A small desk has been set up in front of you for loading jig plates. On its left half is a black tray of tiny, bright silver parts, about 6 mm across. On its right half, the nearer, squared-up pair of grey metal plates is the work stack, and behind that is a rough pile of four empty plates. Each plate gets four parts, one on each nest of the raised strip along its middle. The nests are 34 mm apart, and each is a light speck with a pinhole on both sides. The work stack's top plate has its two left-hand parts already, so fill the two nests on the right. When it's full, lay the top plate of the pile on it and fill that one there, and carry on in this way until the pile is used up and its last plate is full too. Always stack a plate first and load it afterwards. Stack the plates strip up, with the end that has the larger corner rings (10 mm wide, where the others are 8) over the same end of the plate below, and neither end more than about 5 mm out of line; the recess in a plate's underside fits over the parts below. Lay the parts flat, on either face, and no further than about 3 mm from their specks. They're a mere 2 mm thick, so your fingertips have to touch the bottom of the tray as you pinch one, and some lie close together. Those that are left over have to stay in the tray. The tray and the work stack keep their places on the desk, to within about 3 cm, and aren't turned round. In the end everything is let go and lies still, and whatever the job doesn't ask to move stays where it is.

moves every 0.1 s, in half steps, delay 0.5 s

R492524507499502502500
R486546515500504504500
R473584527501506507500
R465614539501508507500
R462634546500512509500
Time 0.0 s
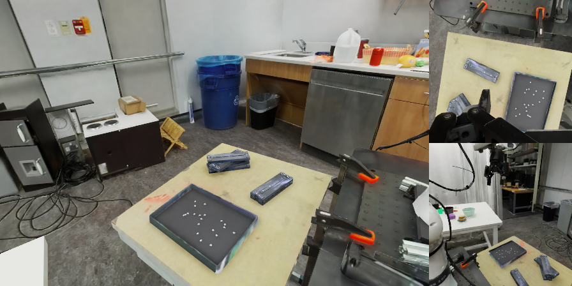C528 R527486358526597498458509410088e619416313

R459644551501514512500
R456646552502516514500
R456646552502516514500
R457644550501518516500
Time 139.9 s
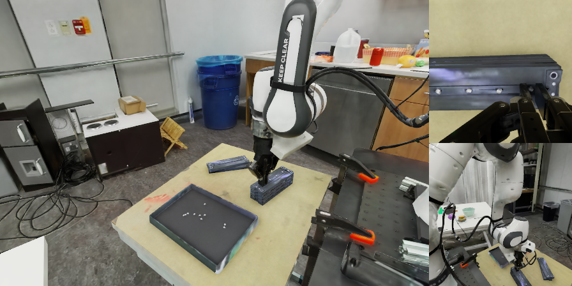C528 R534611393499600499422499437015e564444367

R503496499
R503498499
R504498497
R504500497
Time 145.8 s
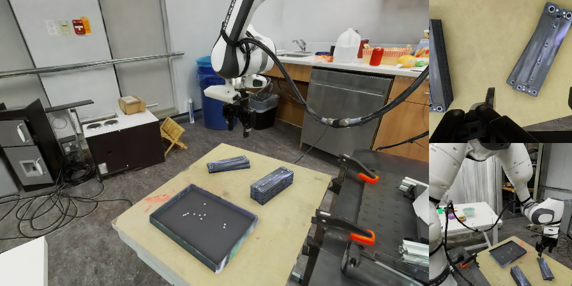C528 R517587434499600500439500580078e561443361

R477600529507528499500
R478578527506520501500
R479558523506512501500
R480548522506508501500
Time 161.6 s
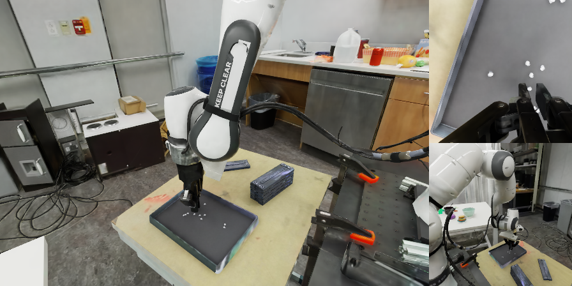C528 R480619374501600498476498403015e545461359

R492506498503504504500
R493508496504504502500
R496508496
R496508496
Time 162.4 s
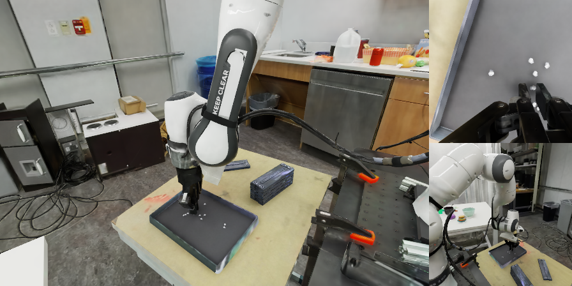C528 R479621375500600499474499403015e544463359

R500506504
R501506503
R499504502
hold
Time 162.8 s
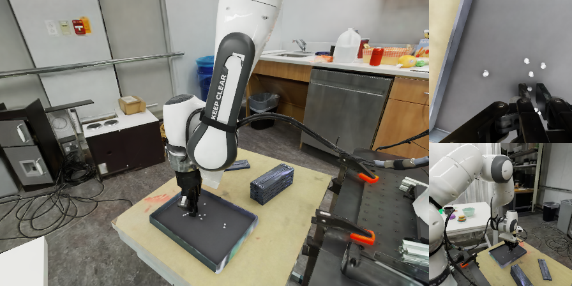C528 R479622374500600500474500403015e542464357

hold
R499502502499502502484
R499504502499502502484
R502504501500502500487
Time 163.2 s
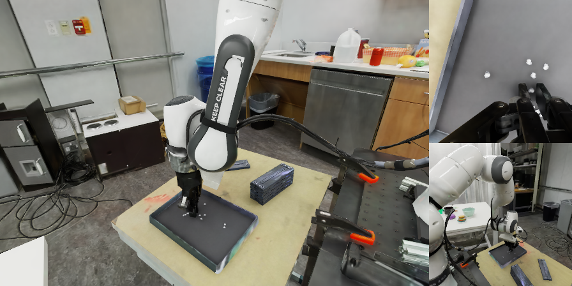C528 R479623374500600500474500403015e542464357

R502502501498500499495
R502476501498500499495
R502450501498500499495
R522412509498504499495
R545376518498508499495
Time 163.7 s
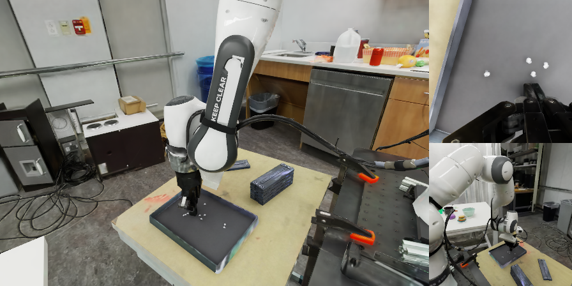C528 R478623374500600500473500404005e542464357

R592368530497512496495
R632372541498516495495
R663396545496522494495
R676418545496526496495
R680438547497530496495
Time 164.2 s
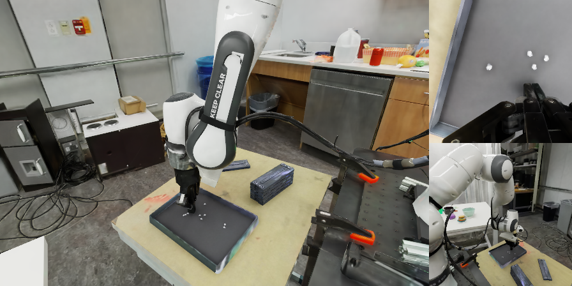C528 R477620376498600500472500404005e544462357

R675452547498532499495
R671462547498536499495
R666466547497538501495
R664470548499536502495
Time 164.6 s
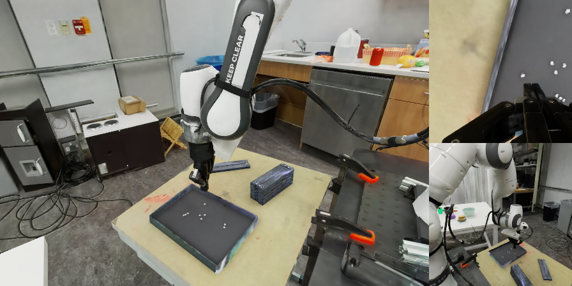C528 R491606384499600501461500408005e553449359

R661472549499532502495
R655476548499528502495
R649480545499524502495
R623488535499518502495
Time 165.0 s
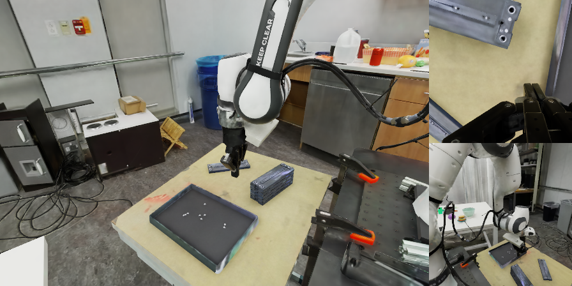C528 R514603394500600500444500417005e564441363

R601496526499514502495
R564506510499506502495
R538516499
R518520491
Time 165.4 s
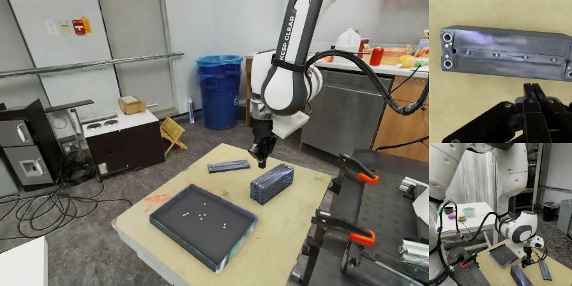C528 R537602405500600500428500430005e573438367

R508524488
R507516490
R505510494
R504502497
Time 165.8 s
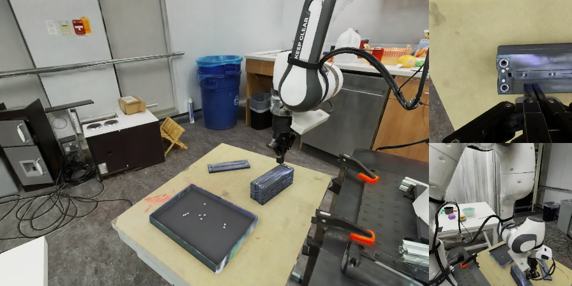C528 R552603411500600500422500438005e579438372

R503500499
hold
hold
R503500499
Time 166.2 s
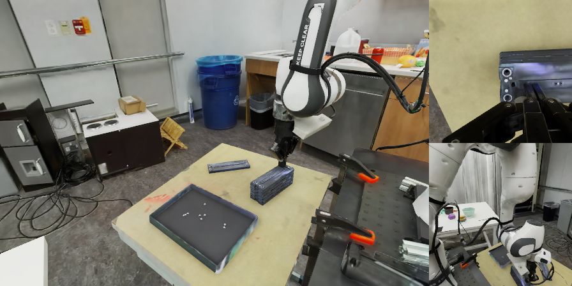C528 R553607410500600499421499438005e579440374

R504502497
R504502497
R504504497
R503504499
R503504499
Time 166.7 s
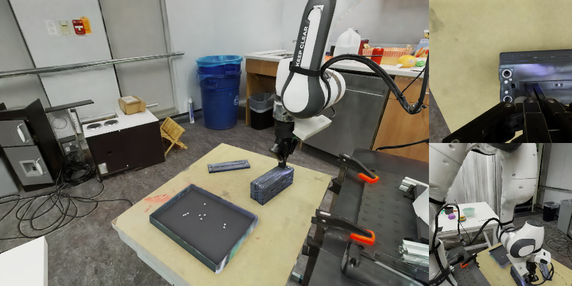C528 R553607410500600499421499438005e578441374

hold
hold
hold
hold
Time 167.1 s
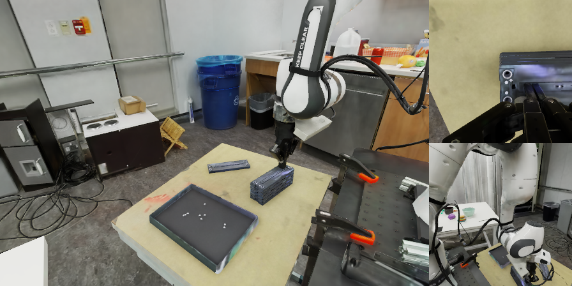C528 R553607409499600499423499437005e578441374

hold
R502500501500500500514
R500500500500500500511
R500500500500500500510
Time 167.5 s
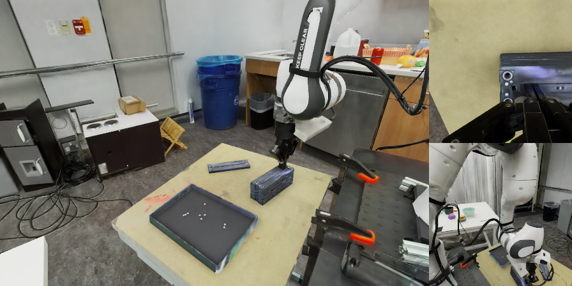C528 R553608409499600499423499437005e578441375

hold
hold
hold
hold
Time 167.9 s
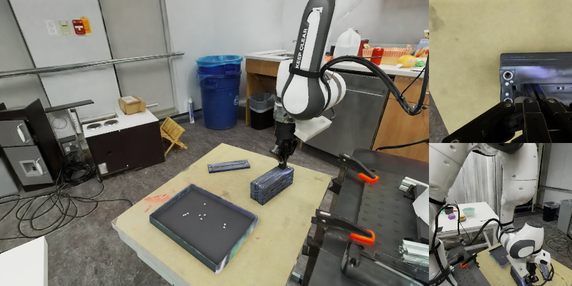C528 R553608409499600499423499436010e578441375

hold
hold
hold
hold
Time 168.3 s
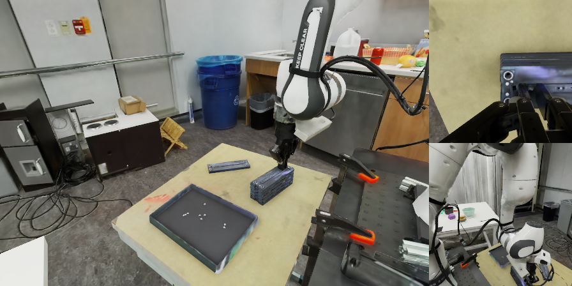C528 R553608409499600499423499436015e578441374

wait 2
R500472500
R500446500
R466430479500504500500
R434420454498508499500
R399430421498514499500
R376446400497520496500
R367464389497528496500
R367476389496534496500
R371486400496540494500
R372492412498544495500
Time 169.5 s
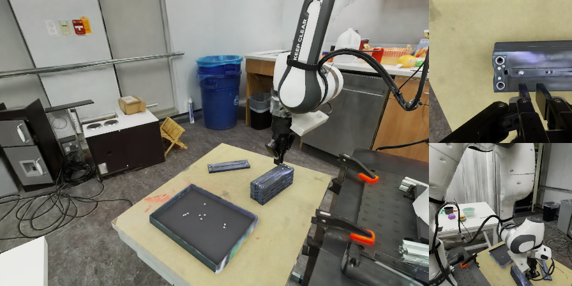C528 R548602410498600501422499437015e578438370

R371502418498548495500
R370514420498548495500
R372534421498548495500
R373548423499546493500
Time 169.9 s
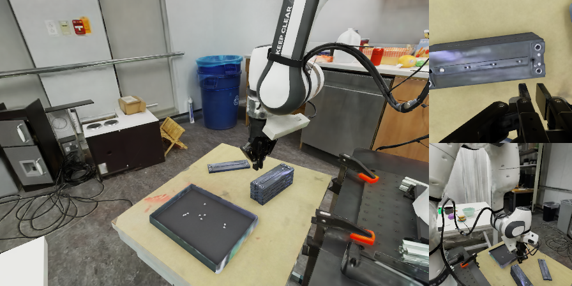C528 R527598395497600500416498446015e570435360

R384572431499540493500
R396592439499536493500
R425598458499530493500
R450600475499528493500
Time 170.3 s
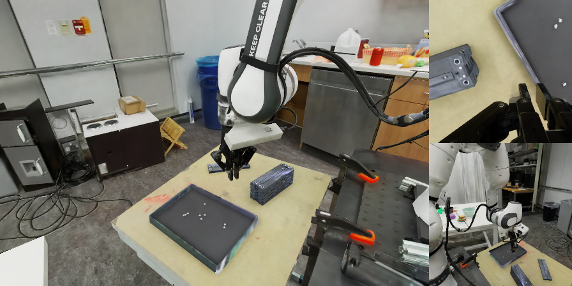C528 R507597382496600500407497465015e560437350

R472584493498520495500
R484566501500514496500
R487546503501510498500
R488532501501508498500
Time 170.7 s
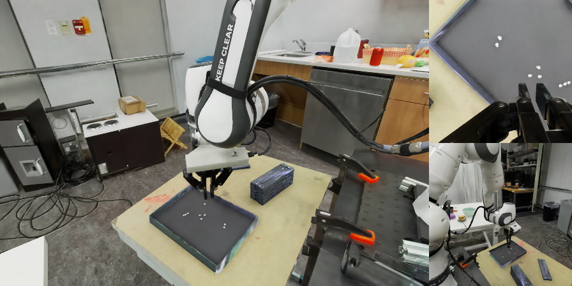C528 R490606370497600500402497481015e549446344

R490518497500508500500
R490508497500506500500
R491504496500506500500
R494502495
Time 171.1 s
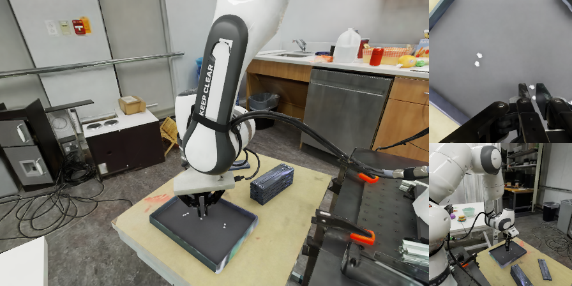C528 R486618369499600500401499489015e541456344

R494500495
R494502495
R494502495
R496502494
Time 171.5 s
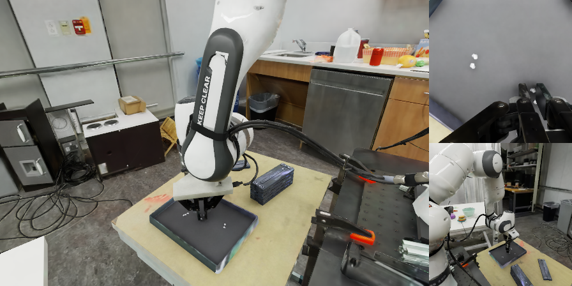C528 R486621369499600500401499490015e539460345

R496504494
R496506494
R496506494
R498508495
R500508496
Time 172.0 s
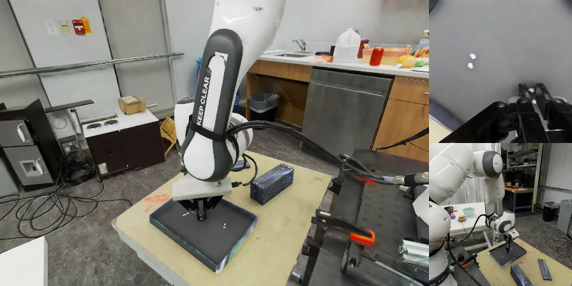C528 R485621369499600500400499490015e539460345

R500506496
R499504497
R499502497
hold
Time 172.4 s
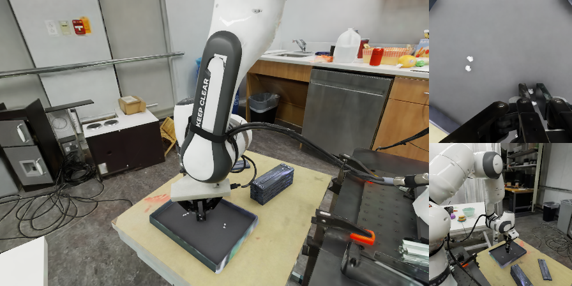C528 R485622369499600500400499492015e539461345

hold
hold
hold
hold
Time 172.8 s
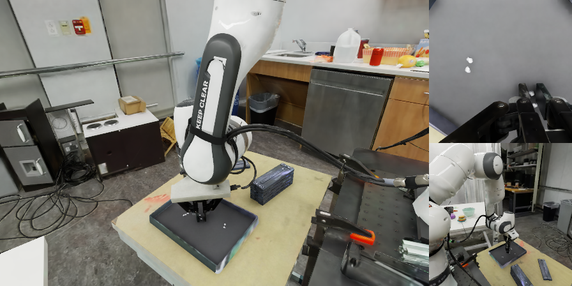C528 R485623369499600500400499492015e538461345

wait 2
R501502498500500500484
R501504498500500500484
R501504498500500500487
R500504500500500500495
R500476500500500500495
R500448500500500500495
R521410511500496500495
R542372523501490498495
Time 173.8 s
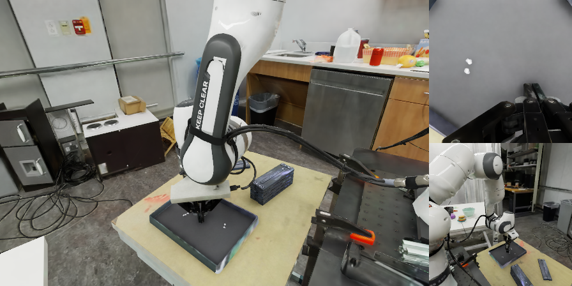C528 R485623368499600500400499492005e539461345

R588364544501482498495
R627368559500474496495
R660392569498464495495
R677414575496458494495
R678434578497452496495
R673446575498448499495
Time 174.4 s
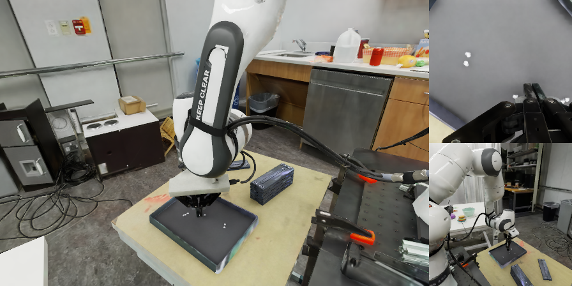C528 R485617370497600501400498491005e541456345

R665456569497446501495
R661462567497446501495
R654470563498450504495
R649474563498454504495
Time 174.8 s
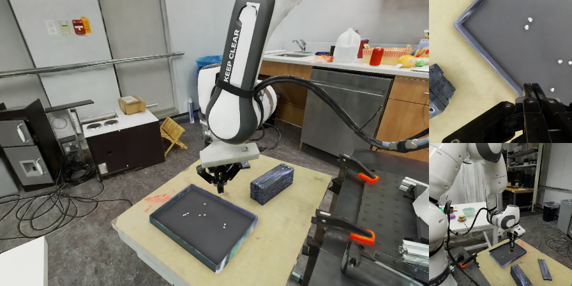C528 R503605381500600501403500477005e552444349

R626484552499460502495
R605492541499466502495
R566500524501476503495
R539510511501482503495
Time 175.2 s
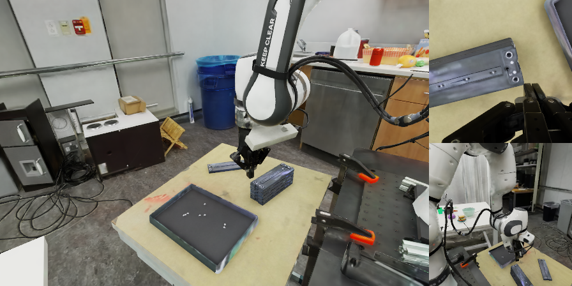C528 R526603393501600500411501455005e564439359

R520516501501486503495
R513520497499490502495
R512512499499492502495
R509504504500492500495
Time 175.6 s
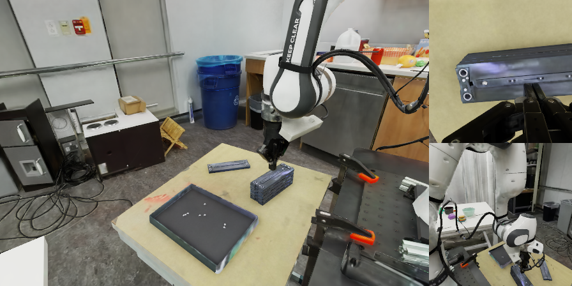C528 R544603403500600499419500442005e573438367

R507498508500492500495
R506494510502492501495
R507494508502492501495
R507494508502492501495
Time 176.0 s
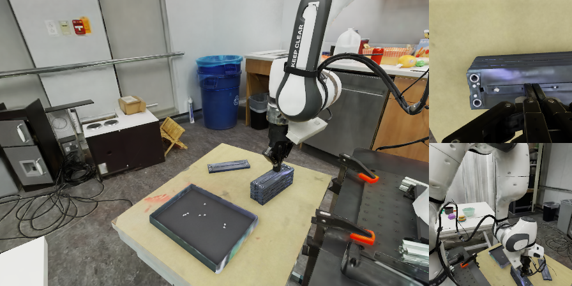C528 R547606403500600499421500439005e574440370

R508496506
R508498506
R508500506
R510500507
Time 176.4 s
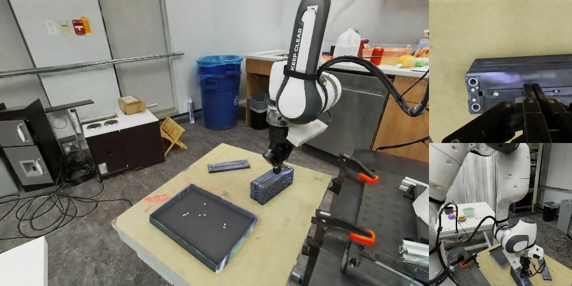C528 R547608402500600499421499439005e573441371

R510502507
R510502507
R509500509
R509498509
R509496509
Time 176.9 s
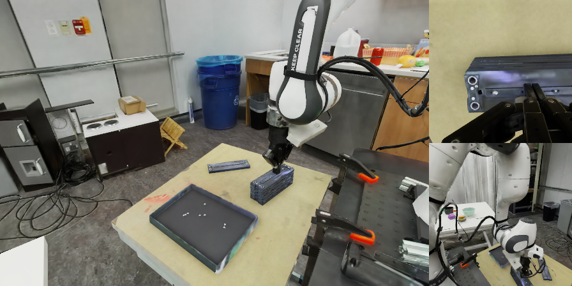C528 R547608402500600500422499438005e573441371

R509496509
R509496509
R508496506
R506496505
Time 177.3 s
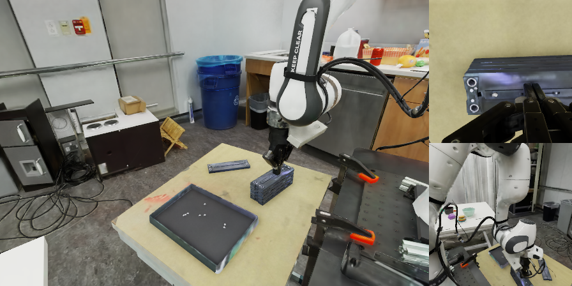C528 R547608402500600499422499438005e573441371

R504496502
R502496501
hold
hold
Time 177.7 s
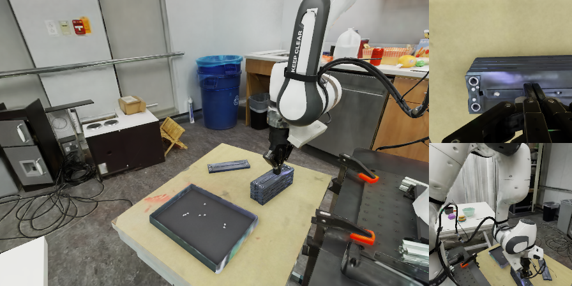C528 R547608403500600500423500437005e573442371

R498496499
R498496499
R498496499
R498496499
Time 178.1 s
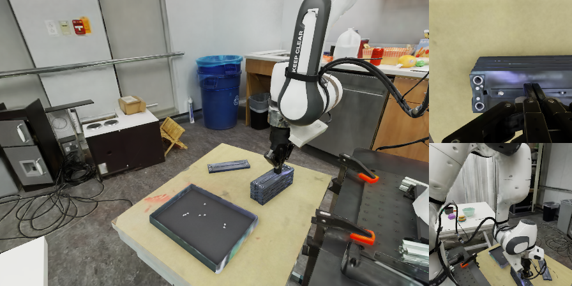C528 R548608404500600500423500436005e573441371

R498496499
hold
hold
hold
R500500496
R500500496
R502500496
R502500496
R502500496
R502500496
R502500496
hold
hold
R501498498
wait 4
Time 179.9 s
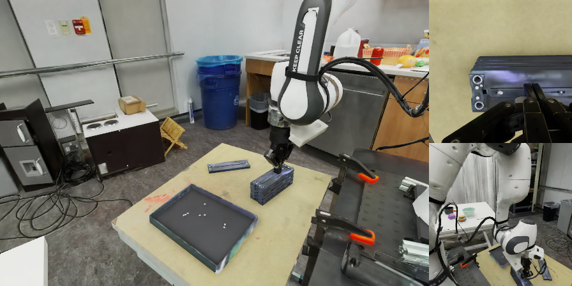C528 R548608403499600500423500436005e573441371

hold
hold
R500500500498502499514
R500500500498502499511
R500500500498502499510
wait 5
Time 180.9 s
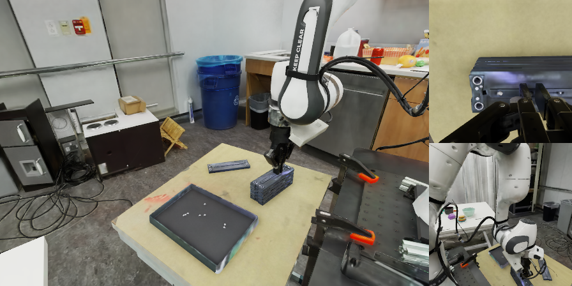C528 R548608403500600500423500436015e574441371

hold
hold
hold
hold
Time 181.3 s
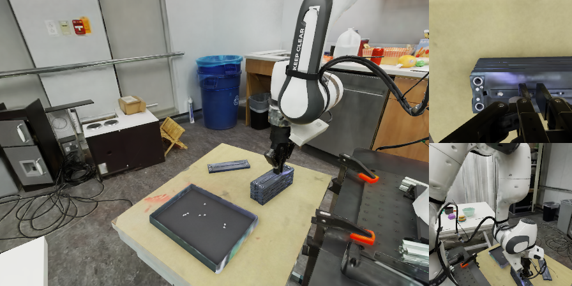C528 R548608403500600499423499436015e574441371

hold
R500476500
R500450500
R464434482502492501500
R429426463502486501500
R395440437502476501500
R375460420500468500500
R364482414500456500500
R359498419501448498500
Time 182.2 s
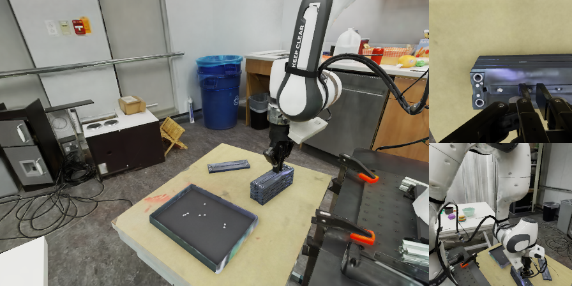C528 R547605404500600499423499436016e574439369

R361512429501438498500
R360526435503430499500
R363548439503428499500
R366566442501426498500
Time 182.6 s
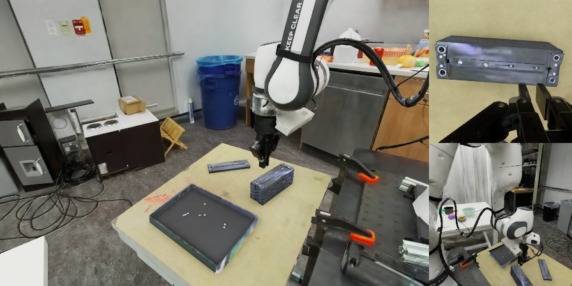C528 R532597396499600499431499428015e573434361

R378592448501432498500
R388612455501438498500
R418620472501448498500
R443622485501454498500
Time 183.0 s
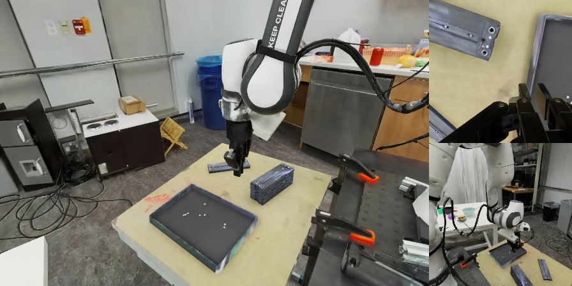C528 R511595383499600499454499411016e566435356

R468606497501466498500
R481588506503476499500
R487568509504484502500
R489554508505488503500
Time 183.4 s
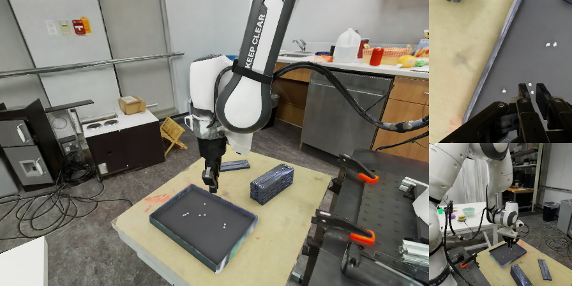C528 R493603374499600499482499402016e556444356

R490540506504488504500
R491532504504488504500
R492526503504488504500
R494524504504490504500
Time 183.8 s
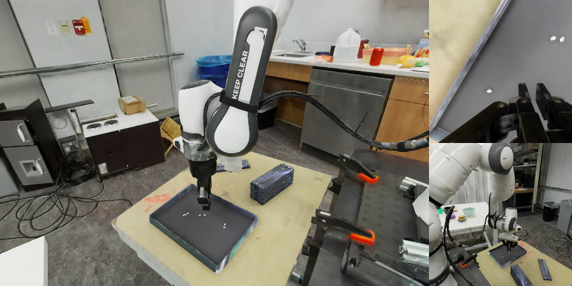C528 R489615372501600497494497400016e549454359

R494522504504490504500
R495524502504490504500
R496522500504490502500
R496518498502494501500
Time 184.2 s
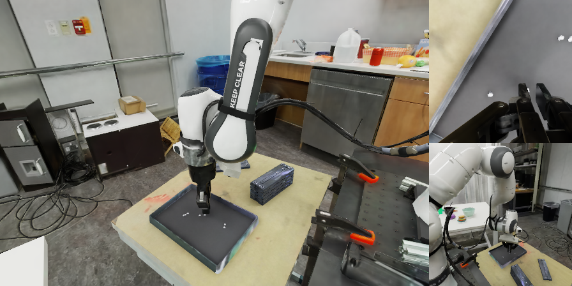C528 R489619372502600497494497400016e547458360

R497512501
R496506503
R498502504
R500502504
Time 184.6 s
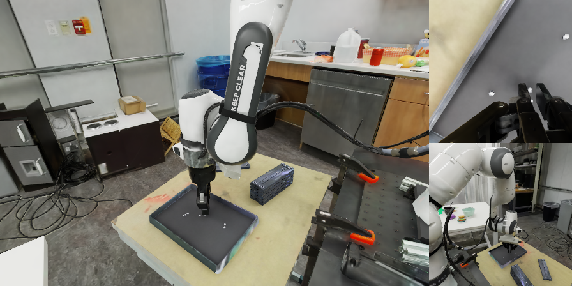C528 R488620373500600499497499400015e546459359

R501502503
R501502503
hold
hold
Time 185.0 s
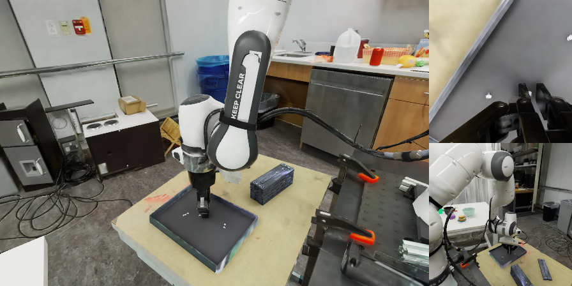C528 R488623372500600499499499400016e545461359

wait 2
R502502501500500500484
R502502501500500500484
R500502500500500500487
R502502496
R500476496
R500448496
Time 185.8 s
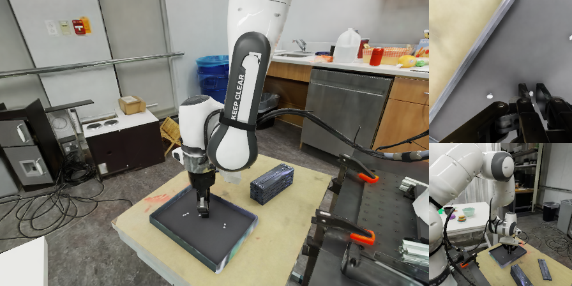C528 R488623373500600499499499400014e544461359

R520410505500508500496
R542372514500516500496
R589364531499532497496
R629368542497546496496
R662392547496564496496
R675416547496574496496
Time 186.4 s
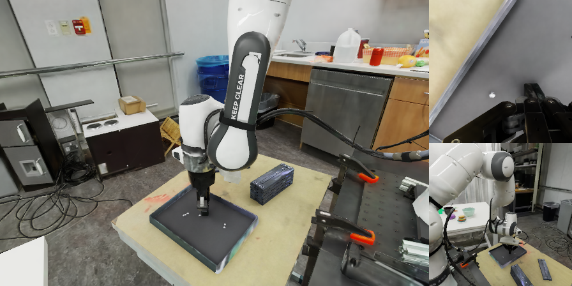C528 R487622373499600500499500400004e545460359

R677436548495582497496
R672450545496586500496
R663462545497584501496
R657470544499578502496
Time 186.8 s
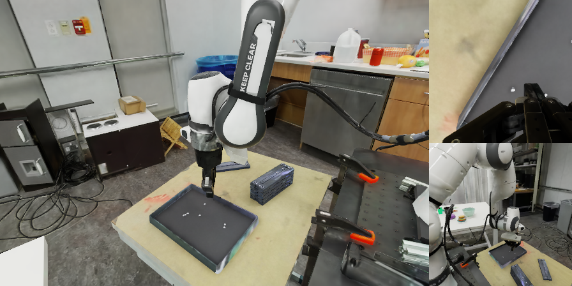C528 R494609380498600501487501401004e553449359

R631484534499566502496
R606494524499556502496
R569504510499540502496
R540512500499526502496
